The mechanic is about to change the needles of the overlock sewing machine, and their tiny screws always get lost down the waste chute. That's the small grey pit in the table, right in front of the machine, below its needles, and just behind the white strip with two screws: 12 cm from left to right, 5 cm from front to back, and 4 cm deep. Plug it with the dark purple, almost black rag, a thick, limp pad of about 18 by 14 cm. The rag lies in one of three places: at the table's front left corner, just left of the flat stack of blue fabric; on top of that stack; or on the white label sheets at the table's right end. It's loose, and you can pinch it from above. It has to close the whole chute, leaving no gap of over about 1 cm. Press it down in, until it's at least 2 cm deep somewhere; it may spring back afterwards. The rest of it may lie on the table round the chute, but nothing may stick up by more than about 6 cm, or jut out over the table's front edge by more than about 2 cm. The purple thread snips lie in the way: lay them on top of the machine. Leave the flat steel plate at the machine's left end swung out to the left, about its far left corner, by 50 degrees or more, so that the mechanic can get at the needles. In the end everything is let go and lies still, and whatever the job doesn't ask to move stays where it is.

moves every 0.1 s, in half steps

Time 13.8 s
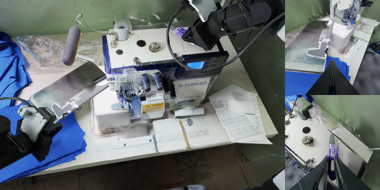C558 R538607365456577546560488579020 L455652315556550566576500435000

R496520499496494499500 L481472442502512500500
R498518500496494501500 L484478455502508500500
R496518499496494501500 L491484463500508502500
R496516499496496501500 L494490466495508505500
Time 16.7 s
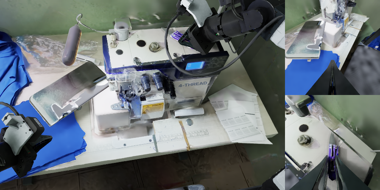C558 R536611365454577544559489580020 L453643304559557558570500429000

hold
hold
R500500500500500500521 L480496497494500515540
R500498500500500500521 L463492493490498531540
R500498500500500500511 L448482495492498539540
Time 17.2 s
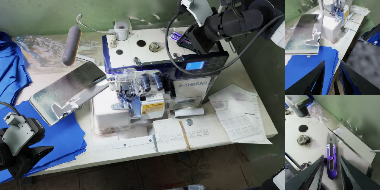C558 R537611366454576545559489580039 L451644301554567552569500428044

R499500498 L439476504497496545523
R505482479497504503500 L433476506499494547513
R512464460496508507500 L430480508498494549500
R519458432498508510500 L432490508497494547500
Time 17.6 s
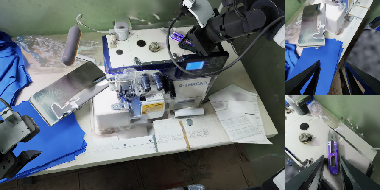C558 R538610363454578543561491579039 L443639299537580548567512427061

R524456419499508512500 L434496509497492545500
R520464416502504511500 L440498508497492538500
R519478414500502510500 L441498506497492538500
R519492412498502508500 L444500503495494538500
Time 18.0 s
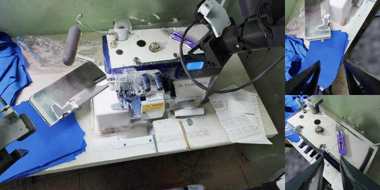C558 R542606350452576544562494578039 L436638299521587545565522427061

R520496408496500507500 L442500500495494538500
R524498409496500507500 L442500500495494538500
R528504412498500508500 L443500498493494537500
R530510413498500508500 L445500499493494537500
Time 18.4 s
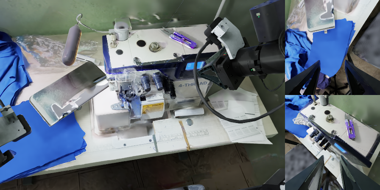C558 R546607336449575542561497579039 L430637298505591541561530426061

R536520420500496510460 L434502494493496535500
R542530430499492514460 L422502491494498533500
R542536436500486516486 L415502487492500531500
R543540451503482519500 L408502482493502527500
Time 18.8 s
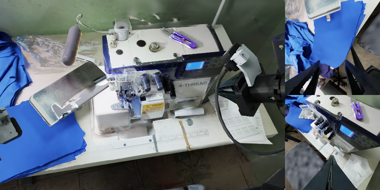C558 R555614325444573540560502580000 L420637296492593537557535425061

R539542458505476522500 L403504476494506525500
R539546460505472522500 L398512469492508525500
R516528467506472518500 L424522467488508522500
R512530468508470518500 L425534461482510522500
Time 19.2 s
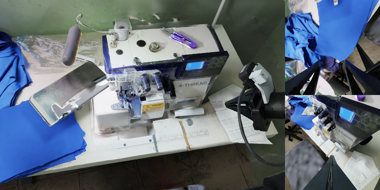C558 R563622321436568537556507583000 L408635295485591538552540425061

R518540469507470520500 L417538459480510522500
R528554470507470522500 L407540452480510522500
R512534474510470519500 L434534459484510517500
R505532481513468522500 L437534462484512517500
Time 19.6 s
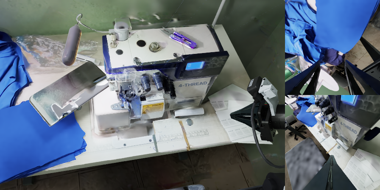C558 R569630318429563532549512586000 L395638291477591534547541422061

R508542485511468523500 L427536462484512517500
R516562485504470524500 L416540455481512518500
R509540490512474519500 L442534461483512512500
R507538496518474519500 L450544461481516512500
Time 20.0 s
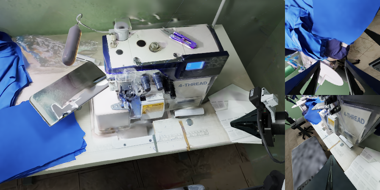C558 R573640317421557522539520590000 L383640287469590531542542420061

R513546499518476519500 L446554460483514510500
R516566500511476521500 L437564454481514512500
R509544498513480515500 L447572454484514508500
R499514498518486511500 L463576458486516505500
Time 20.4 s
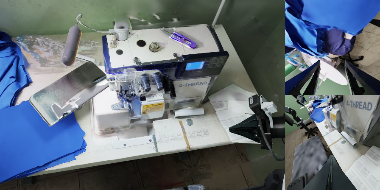C558 R576650317415550514529524593000 L372646284463588530537543418061

R494494499519492507500 L478574462489516502500
R495492497511496507500 L493556469490512500500
R495494497505500505500 L501554471490510498500
R495496497 L500552475493506496500
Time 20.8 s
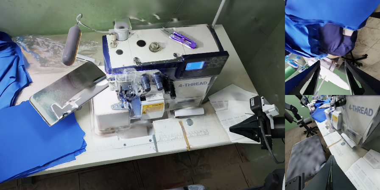C558 R576649317414548514526519595000 L368652282462587531530543415061

R497498497 L500554473493504496500
L502550474493504494500
L504548474493502494500
L504544474495502495500
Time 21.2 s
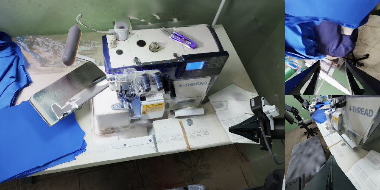C558 R576649317413547515526519594000 L367656281462587532528544415061

L504544474495500495500
L504544474495500495500
L506542477493500494500
L510536478493500494500
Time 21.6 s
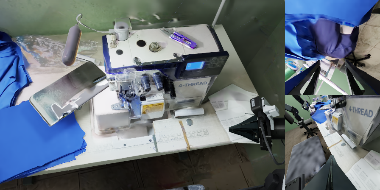C558 R576649317413547515526519595000 L366658280461586533527545415061

L512532478494500492500
L512532478494498492500
L511530480494498492500
L512530478494498492500
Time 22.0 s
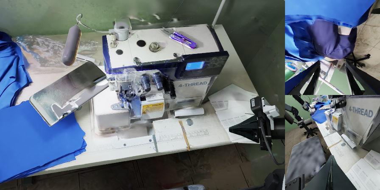C558 R576649317413547515526519595000 L366660279462587532527543414061

L508522483495498495500
L505512489
L503506495
L501502496
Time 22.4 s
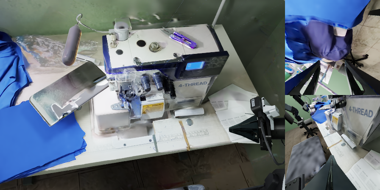C558 R576649317413547515526519595000 L367662278464588531528542414061

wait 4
L511520488
L521538480
L516532483
L508528494
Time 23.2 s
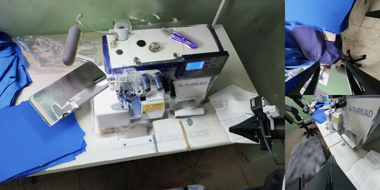C558 R576649317413547515526519595000 L370667274464589529529540413061

L501528502
L504526501
L499524504
L493520511
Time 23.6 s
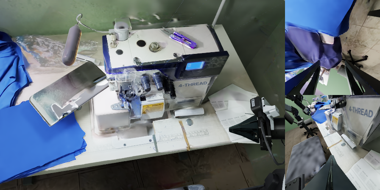C558 R576649317413547515526519595000 L370671275463587531528543414061

L494522509
L497516505
L497512505
L496512507
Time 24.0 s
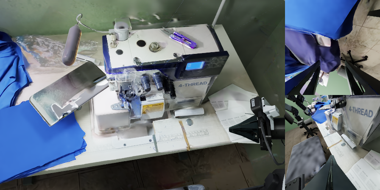C558 R576649317413547515526519595000 L369674276464588531528542414061

L496516507
L494516509
L496516507
L500514502
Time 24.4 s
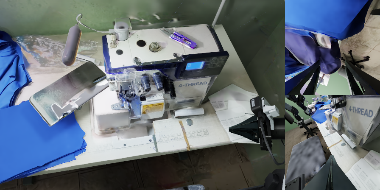C558 R576649317413547515526519595000 L367675277462587532528543414061

L502512499
L505512497
L505512497
L505512497
